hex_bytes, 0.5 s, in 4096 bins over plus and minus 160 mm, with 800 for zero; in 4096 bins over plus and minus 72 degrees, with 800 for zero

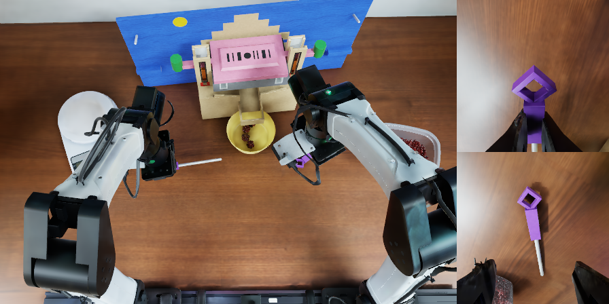R 189 807 314, 13 99 11, -49 -3 87, 57. L -150 830 272, 12 99 2, -16 0 99, 13. Camera 895, -1 94 35, 100 1 0

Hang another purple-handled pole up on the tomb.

80D7D989381E8067EE65C7F57FD8027FF7FC800FFF
